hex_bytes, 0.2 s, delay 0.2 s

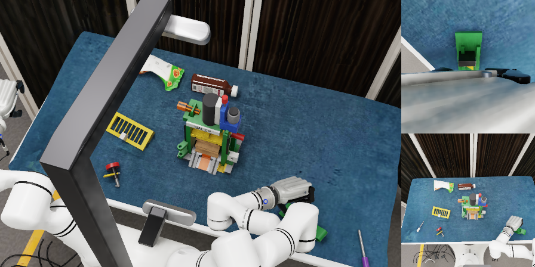R 273 1420 573, 20 97 -17, 69 -2 72, 45, tips -14 71 141, -26 131 141, -27 81 80, -45 84 77, -63 89 72. L -506 1231 810, 24 88 40, 9 -43 90, 47, tips 11 71 142, 25 134 141, 30 85 81, 49 88 78, 67 93 74. Camera 1502, 0 87 50, 100 0 0

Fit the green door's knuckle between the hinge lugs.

80080180D8008008007DD8008008008008008008008008008008008008008008008008008008008008007F9800800800800800800800800800800800800800800800
